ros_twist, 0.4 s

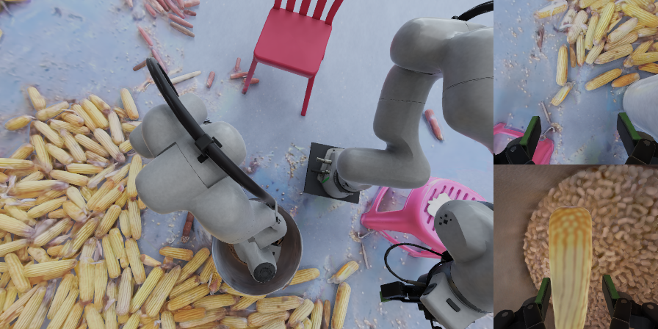R 291 -4 84, -24 -16 -96, 67 69 -28, 66. L 348 386 503, 45 -1 -89, 0 -100 1, 91. Camera 212 -40 1145, -20 -4 -98, -21 98 0

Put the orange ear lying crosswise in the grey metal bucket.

right_twist: {linear: {x: 0.002, y: 0.003, z: 0.191}, angular: {x: 0.00, y: 0.00, z: 0.00}}
right_gripper: {position: 0.066}
left_twist: {linear: {x: 0.000, y: 0.000, z: 0.000}, angular: {x: 0.00, y: 0.00, z: 0.00}}
left_gripper: {position: 0.091}
